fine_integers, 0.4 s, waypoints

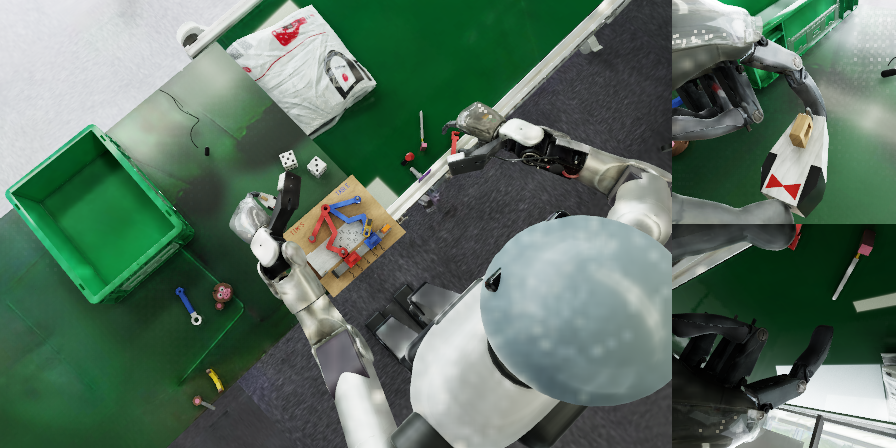R 348 -342 129, 18 17 -97, 98 -1 18, 54, tips 96 90 104, 39 160 136, 15 103 70, -4 109 76, -20 105 68. L 545 121 168, 15 -41 -90, -95 -30 -2, 55, tips 98 -97 96, 41 -160 135, 15 -102 70, -3 -112 70, -17 -107 70. Camera 246 168 1236, 14 -12 -98, -68 -73 -1
34804,-34185,12864,21959,22022,3937,5384,9555,9009,10435,3948,15998,13631,1486,10346,6989,-357,10897,7627,-1962,10466,6832,54533,12131,16754,22909,-16893,5404,5483,9814,-9724,9644,4136,-16045,13511,1523,-10150,6989,-269,-11189,7015,-1706,-10688,7001

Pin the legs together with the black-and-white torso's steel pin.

34795,-34185,12847,21958,22024,3942,5869,9537,9058,10442,3948,15997,13631,1486,10346,6989,-356,10897,7627,-1962,10466,6832,47820,2241,11440,20335,-20240,3643,1073,9819,-9714,9641,4136,-16052,13510,1522,-10146,7003,-268,-11189,7015,-1706,-10688,7001
